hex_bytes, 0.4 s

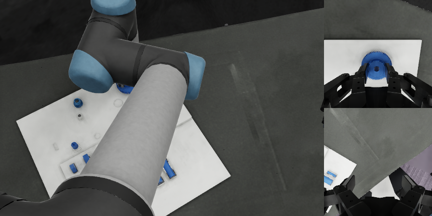R 288 458 159, 1 100 1, 88 0 -47, 85. L -87 734 408, 0 100 -1, 86 1 50, 31. Camera 777, 0 91 40, 100 0 0

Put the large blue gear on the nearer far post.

8008008008008008000047403D16DE800800800FFB
